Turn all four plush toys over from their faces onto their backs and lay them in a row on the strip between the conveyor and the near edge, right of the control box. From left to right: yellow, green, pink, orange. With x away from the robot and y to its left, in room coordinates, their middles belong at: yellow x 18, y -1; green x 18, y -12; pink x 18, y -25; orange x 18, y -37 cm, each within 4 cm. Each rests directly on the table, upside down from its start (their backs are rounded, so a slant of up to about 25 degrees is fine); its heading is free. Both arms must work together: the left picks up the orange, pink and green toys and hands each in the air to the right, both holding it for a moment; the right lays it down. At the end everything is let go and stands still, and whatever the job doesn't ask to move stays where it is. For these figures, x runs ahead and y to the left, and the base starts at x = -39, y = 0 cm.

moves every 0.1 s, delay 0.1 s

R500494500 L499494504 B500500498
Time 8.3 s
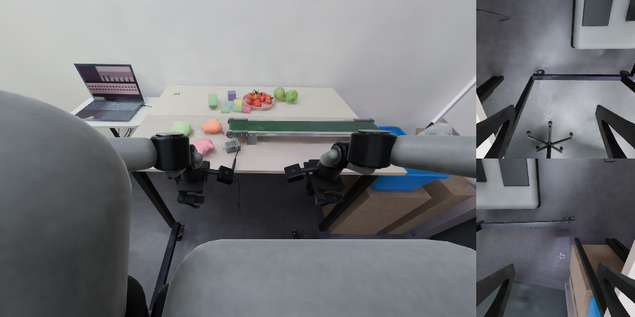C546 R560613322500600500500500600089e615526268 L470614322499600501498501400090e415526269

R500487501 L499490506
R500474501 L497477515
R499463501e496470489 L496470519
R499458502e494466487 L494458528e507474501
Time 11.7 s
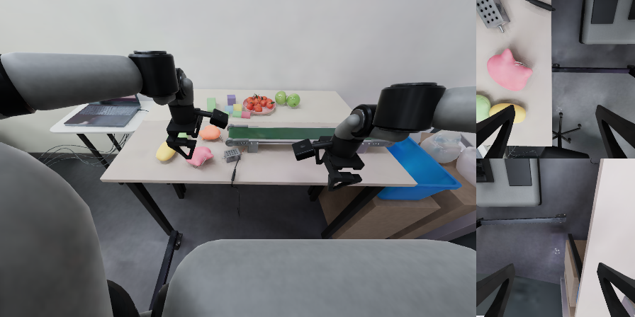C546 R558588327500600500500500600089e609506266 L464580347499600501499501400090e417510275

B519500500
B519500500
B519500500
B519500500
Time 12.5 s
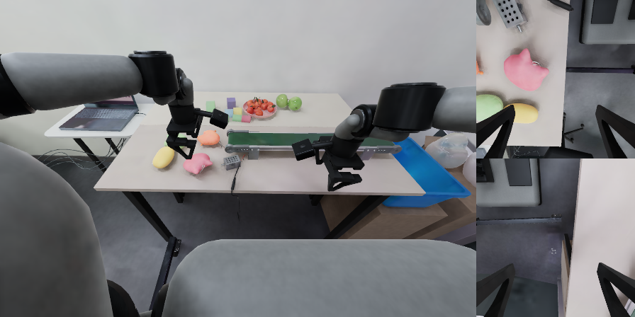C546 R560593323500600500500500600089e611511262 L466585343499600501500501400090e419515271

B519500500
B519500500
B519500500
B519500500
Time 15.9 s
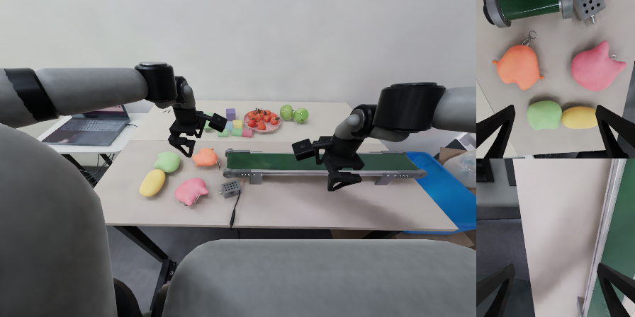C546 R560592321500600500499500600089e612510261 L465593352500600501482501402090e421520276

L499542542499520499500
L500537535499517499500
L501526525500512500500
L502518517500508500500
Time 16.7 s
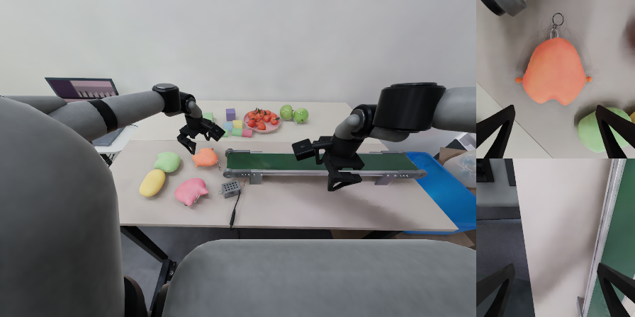C546 R560592321500600500499500600089e612510261 L464610371501600500451501413090e428536289

L498501501
L498501501
hold
hold
hold
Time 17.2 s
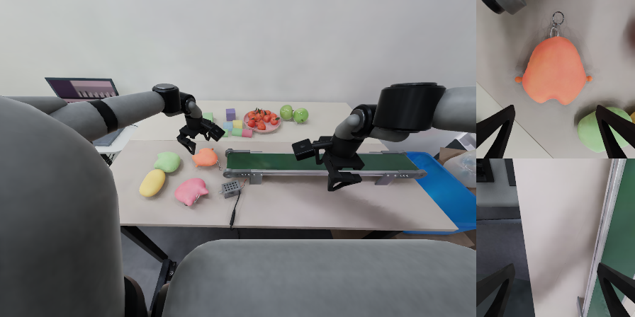C546 R560592321500600500499500600089e612510260 L464611371500600500451501413090e428536290

hold
R499500500500500502500 L499509502
R498499500501499503500 L499518503
R496499501502499506500 L500525501
R495497502502499509500 L503527500
R493498501502498513500e500492483 L504525501
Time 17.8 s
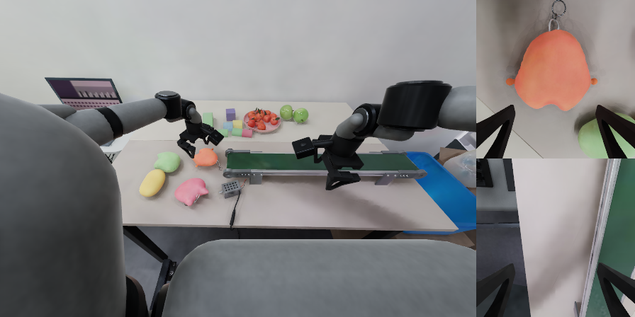C546 R558591322494600502497498600089e613509258 L462617372499600500453500412090e429540291

R492497501502497515500e499491481 L504523500
R495494505504498514500 L504518500
R494492507505498514500 L503513500
R492494503503498515500 L503508500
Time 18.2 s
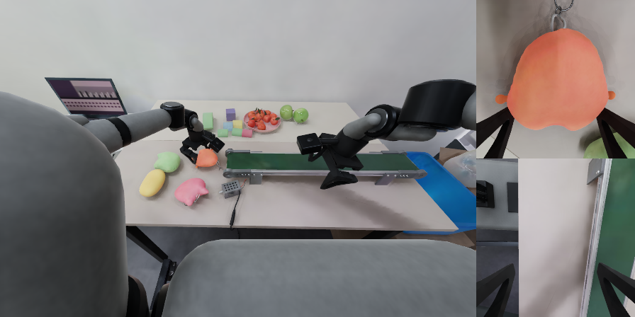C546 R553590323473596505492493599089e613508252 L462625372499600500453499412090e431544292

R494497503503498515500 L503505500
R494497503503498515500 L503503500500501499495
R494497503503498515500 L502502501500501499495
R493496503503498515500 L502501500500501499490
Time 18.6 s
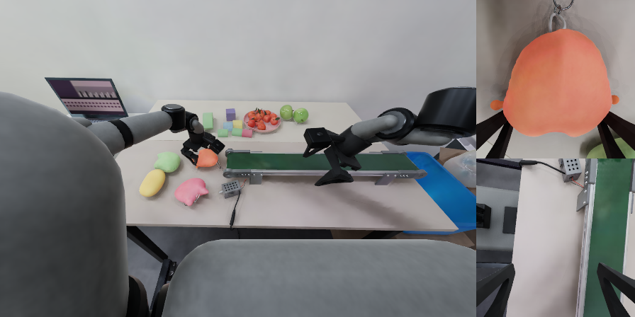C546 R549588324452588507490486599089e614508249 L462627372499600499453499412086e431545292

R492496503502498516500 L502500500501501499490
R493496504502498516500 L502495500501501499490
R493497504503498515500 L501490500500500500495
R493497503503498515500 L500477500500500500495
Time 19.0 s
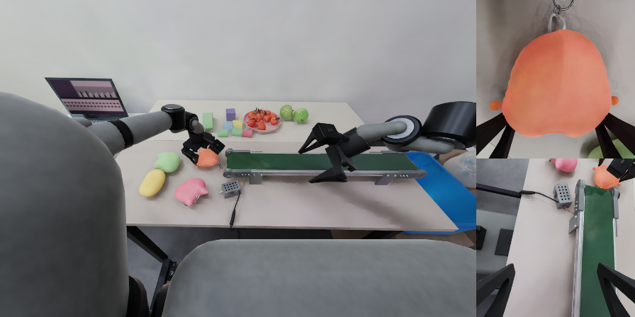C546 R545586325433574508489480597089e615510249 L462627372500600500452500412081e431544292

R492496503503497515500 L499466501500501500495
R492496503503497515500 L498455501501500499505
R490496503503497516500 L499452499500500498500
R489497503502497516500 L506454496500499493500
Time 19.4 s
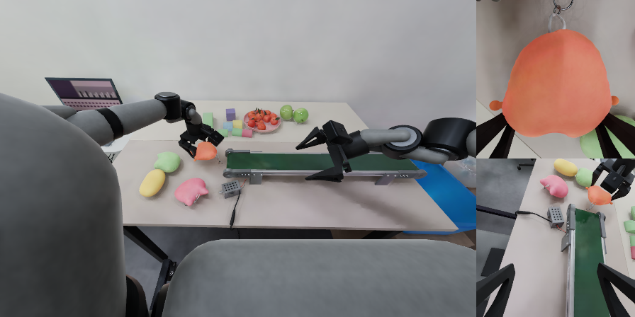C546 R542583326419558508490473596089e616513252 L463615371501600500451500413081e429539290

R490497503502497516500 L513458492500499488500
R490496503503497516500 L522469484499499482500
R490496503503497516500 L528476481500499477500
R490496503502497516500 L535482478500499473500
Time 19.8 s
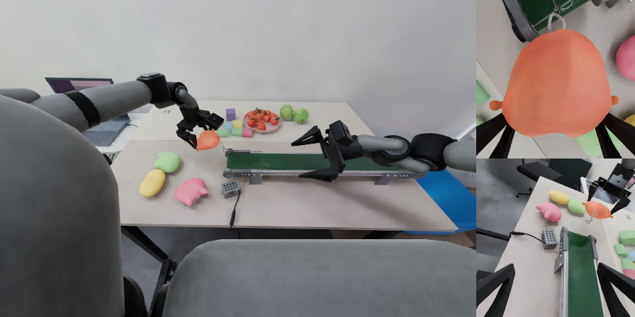C546 R538581327408538506492466594089e617520258 L470599367521598499454509412081e424533285

R490496503502497516500 L537489474498499471500
R490496502503497515500 L537491473498499470500
R490497502503497515500 L537490474499498470500
R491497502502497514500 L537491474499498471500
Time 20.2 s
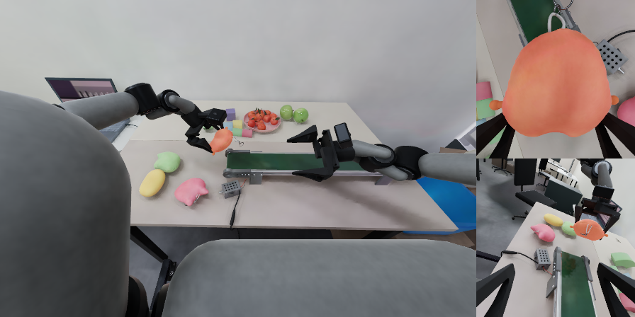C546 R534579328401517502496461592089e617528264 L486594358559581499462527411081e419535278

R493498502501498512500 L538492474498498470500
R495498501501499508500 L539493473498499470500
R497499500501499505500 L538495473498499470500
L539495472497499470500
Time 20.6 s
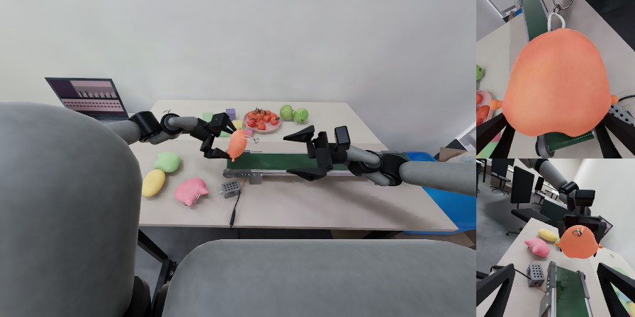C546 R532578329400502501500458591089e616535268 L501590348587549500478540411081e416541274

L538494473497498470500
L535493477498499474500
L530493480498500478500
L521494487498500484500
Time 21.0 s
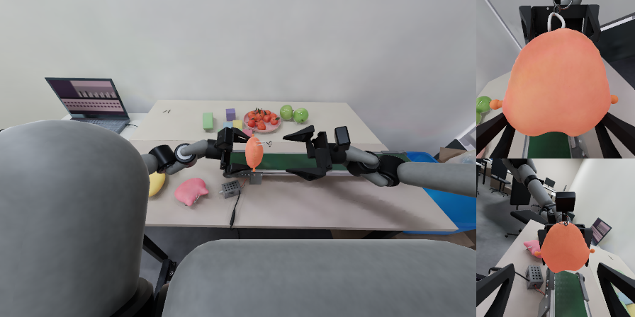C546 R531578329400501501500458591089e616536269 L515589339599514501495543410081e417554273

L515496490498500489500
L507497496499499494500
L503498498
hold
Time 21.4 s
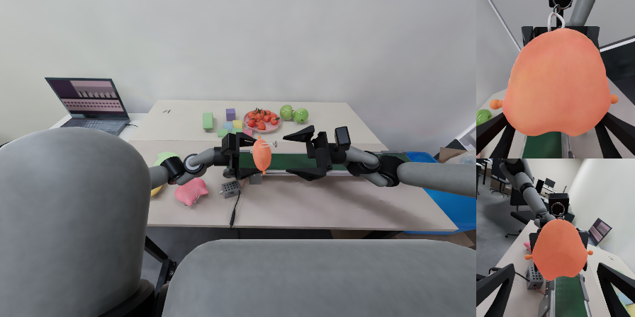C546 R532578329400501500500458591089e616536268 L520587336600501502501542409081e419560273

hold
hold
L501499499
hold
hold
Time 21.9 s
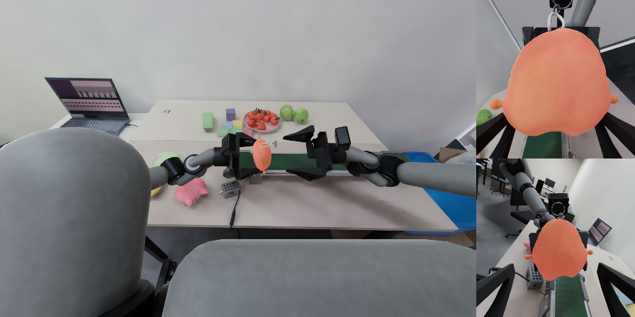C546 R532578329400501500500458591089e616537269 L520587336600500502501542409081e419560273

hold
R494499501500499499500
R488497502500498499500
R474495502500497499500
R464493502500497499500
R461493499
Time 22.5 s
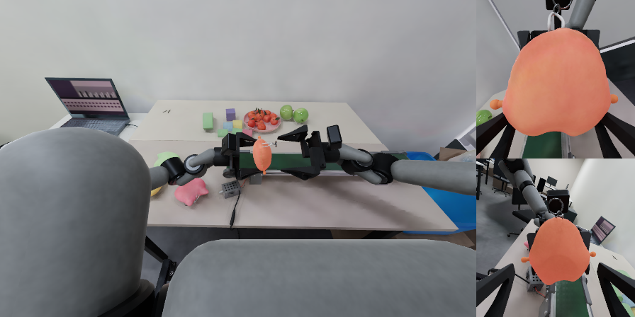C546 R526578330400503499498459591089e615538271 L520587336600500502501542409081e419560273

R465495498
R477498498
R485498497
R492499498500499500495
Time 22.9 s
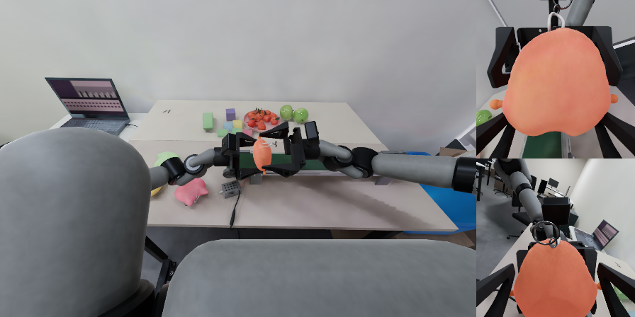C546 R515577331400502498497459591089e613540275 L520587336600500502501542409081e419560273

R495499498500499499495
R497499498500499499490
R498499498501500500490
R498499498501500500490
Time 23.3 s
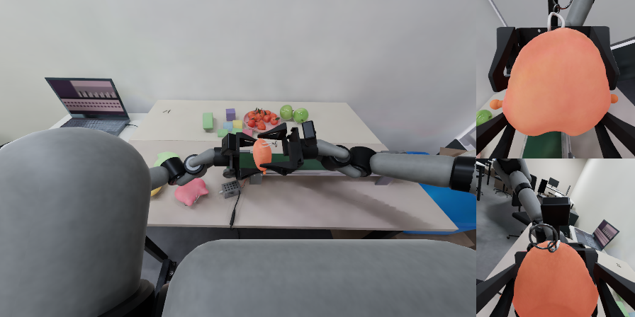C546 R514577331400502497497459591079e613540275 L520587336600500502502542409081e419560273

R498500498500500500490
R498499499500500500490
R499498500500500500490
R499498500500500500495
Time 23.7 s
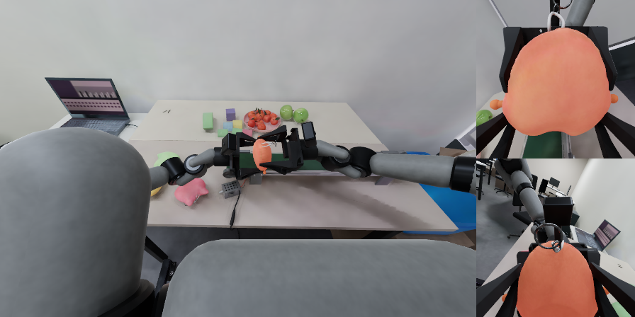C546 R514577330400503497496458591072e613540275 L520587336600500502502542409081e419560273

R499499499500500500495
R499499499500500500495
R499499500500500501505
hold
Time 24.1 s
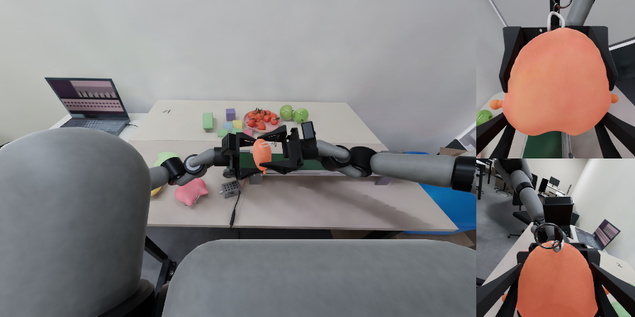C546 R514577330400503497496458591071e613540275 L520587336600500502502542409081e419560273

hold
L500500500500500500514
L500500500500500500510
L500500500500500500507
hold
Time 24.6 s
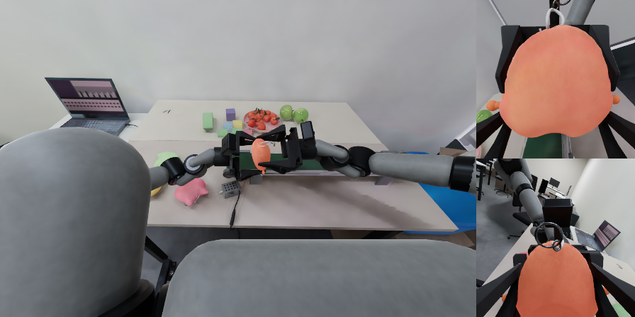C546 R513577330400502497496458591071e613540275 L520587336600500502502542409089e419560273

R502501500
hold
R505501500 L497500500
R508500500 L494500500
R520504500500500495500 L487500499502502502500
R531509498500500491500 L481502499503503503500
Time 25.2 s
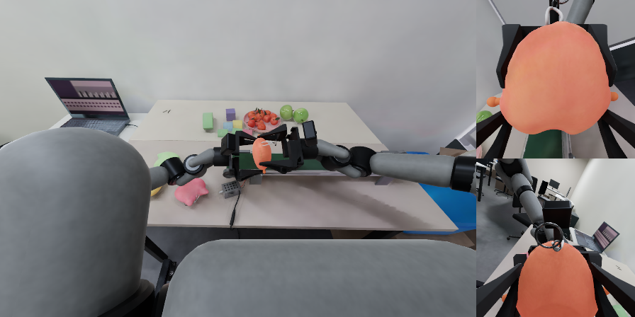C546 R515576330400502496495458591071e613539274 L519587335600500501501543410090e419560273

R546515497500500484500 L477502500507506506500
R554519494500499479500 L474504501509508509500
R564525494500500473500 L474504500514513512500
R568529493501500470500 L476504498517516514500
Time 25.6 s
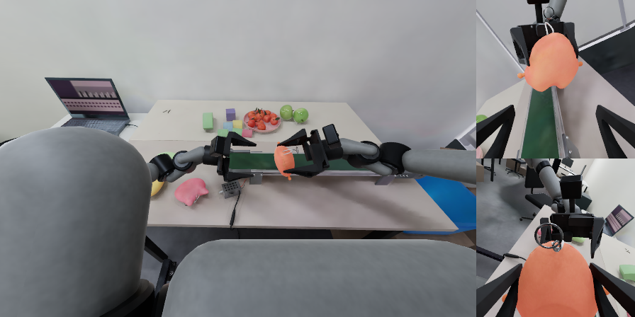C546 R532582327403525494484460590071e616530267 L511589333599509489486550415090e418557273

R569529491501499469500 L478505498519517515500
R568529490500500469500 L481504496519519515500
R568528490500500469500 L480504498519519516500
R569528490500499469500 L480503498520518516500
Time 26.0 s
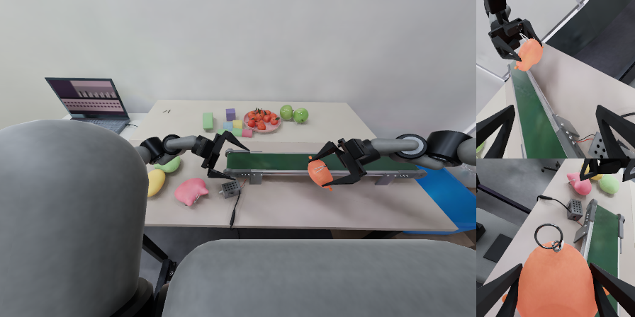C546 R558594323423563493466469589071e617519257 L503591330589534470455563437090e418554276

R570527490500499469500 L480503498520518515500
R569527489500500469500 L479504499519518516500
R566527489500500470500 L479505499519518516500
R563526489500500472500 L479503499520519515500
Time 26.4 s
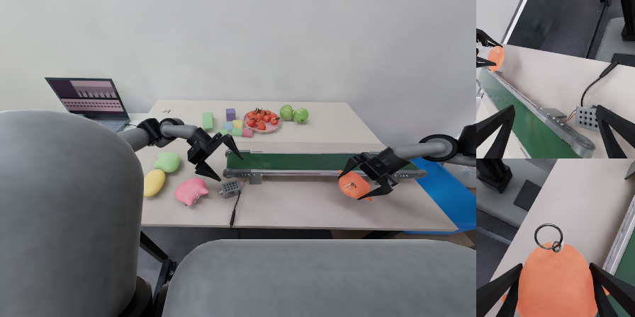C546 R585605319457590492454486588071e617513251 L495594327569561460428562470090e420550280

R549529491500499479500 L478503500520519516500
R538531493500500484500 L479503500520518516500e503475506
R523533496500501490500 L479502499519518516500e502473504
R510535496499501496500 L480500498519519515500
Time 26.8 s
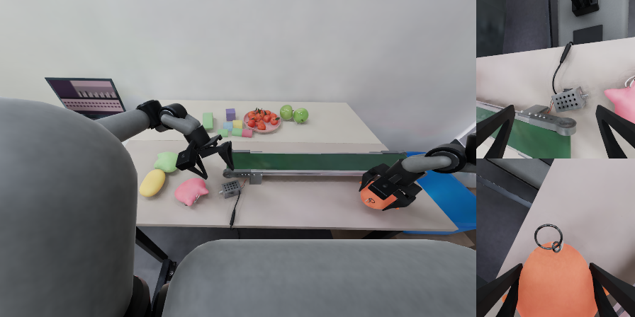C546 R604616316485599493451499587071e617513250 L487597326542584465412547507090e421544282

R503529499 L478501499520519515500
R503523498 L477503498519519516500
R503513499 L477503499519518516500e495484493
R503508499 L477503499520518516500e494484491
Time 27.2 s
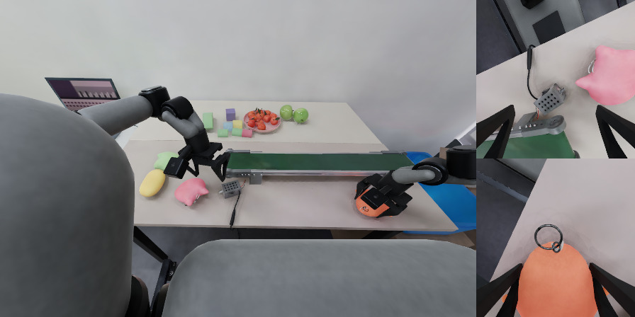C546 R604626316486599492451500587071e617518254 L479598324514597481411521542090e420539281

R503506499 L479500497518518515500
R503505498 L479502497517518515500
R503505498 L481507499516516513500
R503505498 L482513498513513511500
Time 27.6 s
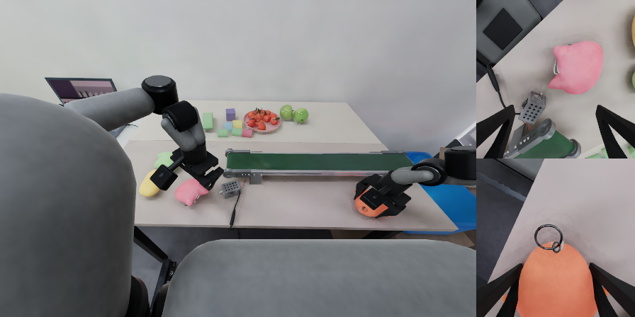C546 R604626316486599492451500587070e617518255 L472599323491599507425489565090e417536277

R503505498 L486516498509508508500
R503505498 L490516499506505506500e496504493
R503505498 L494513500503503503500e498499496
R503505498 L498508499
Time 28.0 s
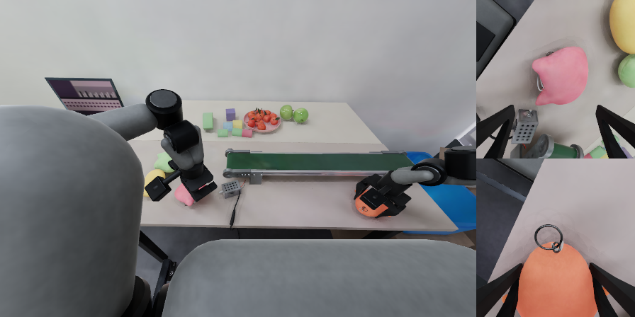C546 R604626316486599492451500587070e617518255 L467606322482596520436473572090e415540274

R503505498 L499502502
R503505498 L499501502
R504505498 L499500502
R503505498 L498500502
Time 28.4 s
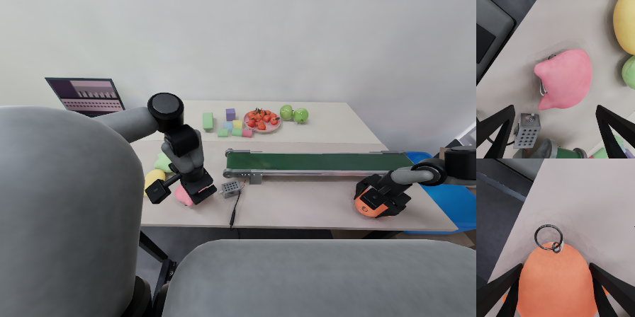C546 R604626316486599492451500587070e617518255 L467607322482596520436473572090e415540274

R503505498 L498499502
R503505498 L499499502
R504505498
R503505498
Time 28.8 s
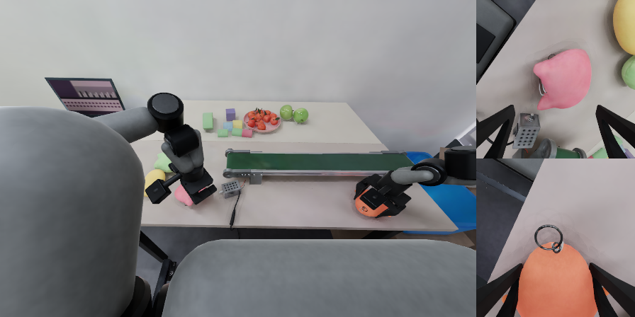C546 R604626316486599492451499587070e617518255 L467607322482596520436473572090e415541274

R503505498500500499520 L499509503501499500500
R503505498500500499520 L498519505501498500500
R503504497499501499512 L498526503
R503501499 L497527504e502522500
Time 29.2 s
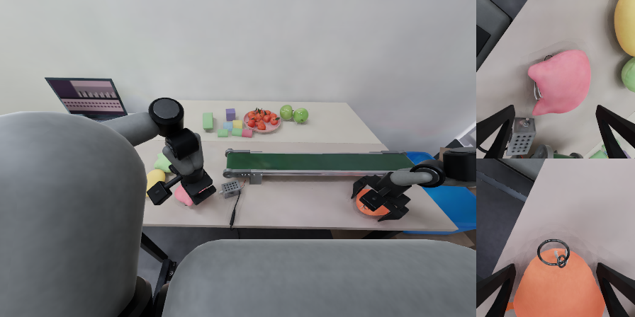C546 R605627316486599492450500587088e617518255 L466611324482596522435471570090e415544273

R502497500 L492525508e502519500
R501494500 L490523509
R499488499 L490520509498500500500
R497483499 L492518506497500499500
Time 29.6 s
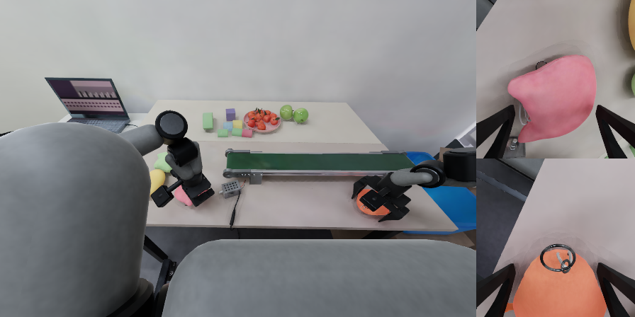C546 R605627316487599492451500587089e617518254 L463620328482596522435471570090e416552273

R497474499 L495514504494500496500
R497468499 L497512501491500493500
R493465500500500501500 L497508501492500493500
R491464501499501502500 L499508498493500495500
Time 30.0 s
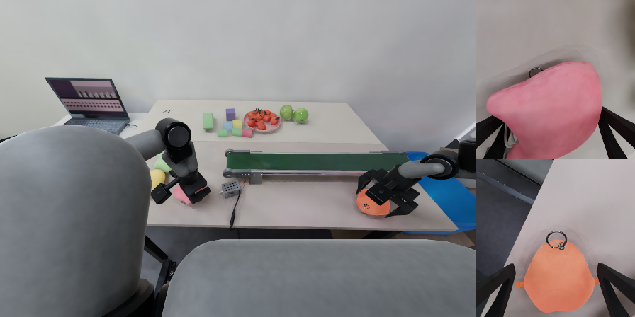C546 R604618315487599492452501588089e617514251 L460625330488598514433482572090e416554273

R482467504496503505500 L500505498496500497495e500484504
R477469507495506507500 L500502499498500499495e500479505
R469476510492508511500 L498497502500499500490
R464481512490509513500 L498498502501499501490
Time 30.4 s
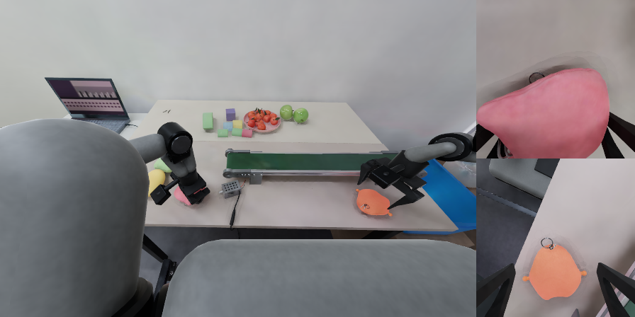C546 R597606316477596486459504591089e616511248 L461627330493599509433488573085e417550274

R461485514489509513500 L499494500500500501490
R462486513489510513500 L498489499500500500495e500475503
R462487513489511514500 L500477501499499499495e500465504
R462487513489511514500 L498467505499497499495
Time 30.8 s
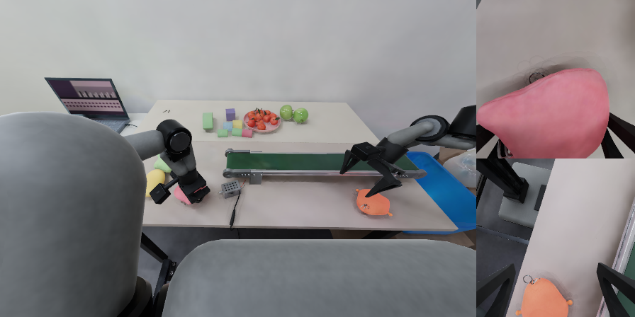C546 R582599321456587477471511595089e616513254 L462625329494599508433490574084e417546275

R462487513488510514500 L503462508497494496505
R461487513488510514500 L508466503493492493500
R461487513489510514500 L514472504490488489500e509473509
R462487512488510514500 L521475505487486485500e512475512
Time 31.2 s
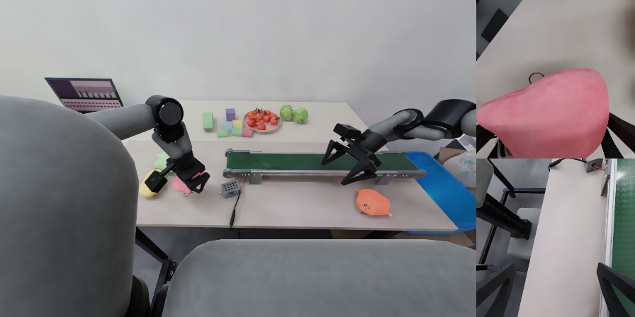C546 R566594327436572472484523596089e616517261 L464612329502600499426502567081e417536276

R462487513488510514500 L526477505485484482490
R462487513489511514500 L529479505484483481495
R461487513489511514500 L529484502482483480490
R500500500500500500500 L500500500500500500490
